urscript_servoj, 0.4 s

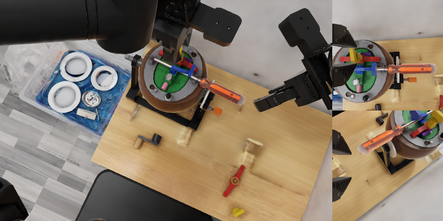R joints -146 -19 150 -89 -112 50 44, 467 -142 237, -7 24 -97, 82 -55 -19, 43. L joints 33 161 47 -97 71 43 -53, 482 88 276, 16 -5 -99, -99 5 -16, 31. Camera 211 -4 884, 21 9 -97, 42 -91 0
servoj([-2.5560, -0.3320, 2.6193, -1.5606, -1.9597, 0.8788, 0.7766]) # right
rq_move(153) # right
servoj([0.5731, 2.8030, 0.8184, -1.7017, 1.2421, 0.7563, -0.9307]) # left
rq_move(182) # left

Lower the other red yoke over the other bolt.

rq_move(152) # right
servoj([0.5657, 2.8233, 0.9266, -1.6942, 1.5800, 1.0182, -0.6511]) # left
rq_move(180) # left
